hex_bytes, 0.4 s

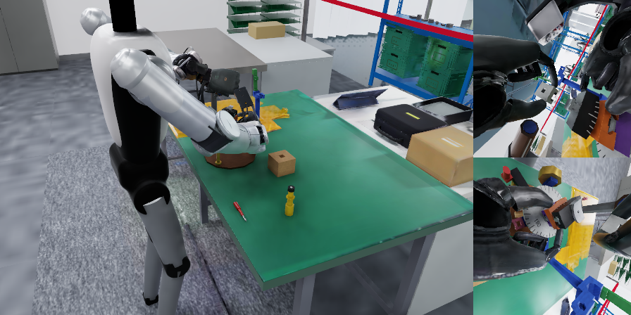R -6 602 1315, -76 31 57, 60 0 80, 40, tips 75 130 70, 41 141 146, 26 99 68, 2 107 72, -20 113 68. L -12 527 1341, 41 65 64, -82 -4 57, 29, tips 50 -125 89, 6 -131 147, -8 -97 68, -29 -99 69, -49 -97 67. Camera 768, 0 51 86, 100 0 0

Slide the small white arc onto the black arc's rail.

800800800800800800FFF80080080080080080080080080080080080080080080085B81084E8027F07FFFFF800800800800800800800800800800800800800800800
